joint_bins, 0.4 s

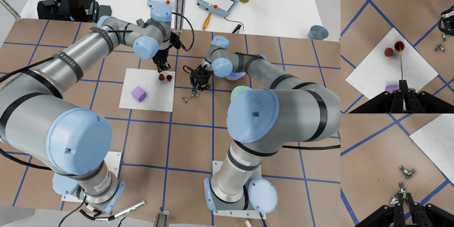R joints 95 -62 98 -108 -76 -142, 516 -130 41, -32 22 -92, 57 82 0, 13. L joints -107 -111 -87 -76 92 27, 546 76 178, -6 6 -100, -70 -72 0, 2. Camera 60 -9 883, 33 2 -94, 8 -100 1

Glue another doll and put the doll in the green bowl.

121 128 138 116 160 168 0 128 128 128 128 128 128 0
